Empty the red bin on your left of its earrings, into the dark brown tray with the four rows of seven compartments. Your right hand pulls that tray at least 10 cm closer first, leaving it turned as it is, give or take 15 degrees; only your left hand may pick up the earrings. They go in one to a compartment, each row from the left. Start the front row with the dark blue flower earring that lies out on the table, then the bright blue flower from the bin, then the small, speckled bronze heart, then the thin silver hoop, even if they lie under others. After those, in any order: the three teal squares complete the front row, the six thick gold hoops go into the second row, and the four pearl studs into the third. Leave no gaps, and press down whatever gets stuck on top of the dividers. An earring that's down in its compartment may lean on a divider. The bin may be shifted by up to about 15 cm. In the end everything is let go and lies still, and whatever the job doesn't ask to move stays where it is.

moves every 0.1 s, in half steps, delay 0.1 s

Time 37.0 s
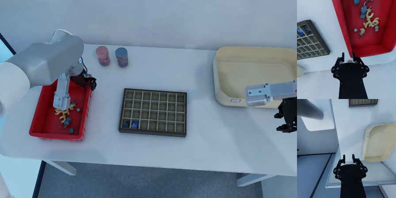C563 R587649306500600500507500600029e617572234 L439691357505600508404503529031e415593283

L422490478488496508500e487498491
L444492481489496505500e490498494
L464494491495496503500e494498496
L486498498e496498497
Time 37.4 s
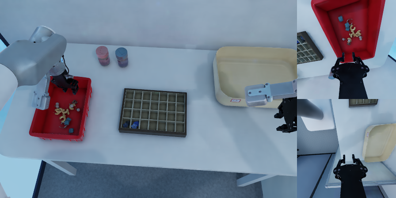C563 R587649306500600500507500600029e617572234 L426689353500600500404500527031e413593282

L496498500
hold
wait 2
L498520501501500502495
L498542501501500502495
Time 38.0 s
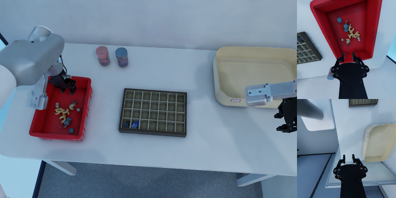C563 R587649306500600500507500600029e617572234 L424690353500600500404500526030e412593282

L498556496
L500558496e488546503
L500556496e486548503
L504558494500498496500
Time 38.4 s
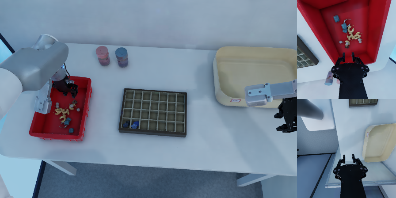C563 R587649306500600500507500600029e617572234 L424699353499600500404499527026e412599283

L498556496
L498550496
L501538497
L504528498
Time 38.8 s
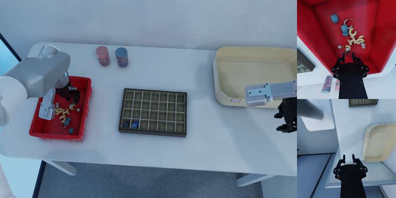C563 R587649306500600500507500600029e617572234 L423709352500600501403500526026e412605284

L503520501
L502514499
L502508499500500500495
L503506501500500500495e496512497
